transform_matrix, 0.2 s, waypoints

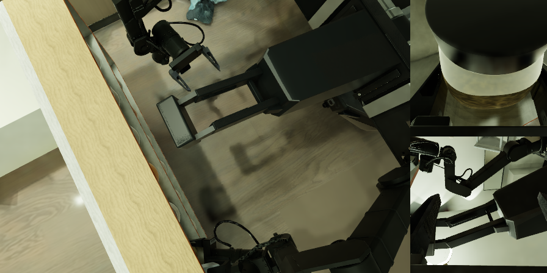R 253 -153 352, -21 98 0, -98 -21 0, 100. L 515 260 360, 86 -37 -36, -39 -92 0, 71. Camera 382 118 1055, -8 -16 -98, -89 46 0
right matrix: 0.002 -0.977 -0.213 0.253 -0.002 -0.213 0.977 -0.153 -1.000 -0.002 -0.002 0.352; gripper: 0.100
left matrix: 0.334 -0.394 0.856 0.515 -0.145 -0.919 -0.366 0.260 0.931 -0.002 -0.365 0.360; gripper: 0.071

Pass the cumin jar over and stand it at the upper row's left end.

right matrix: 0.006 -0.977 -0.212 0.253 -0.003 -0.212 0.977 -0.152 -1.000 -0.005 -0.004 0.351; gripper: 0.101
left matrix: 0.346 -0.390 0.853 0.515 -0.148 -0.921 -0.361 0.261 0.927 -0.002 -0.376 0.358; gripper: 0.057
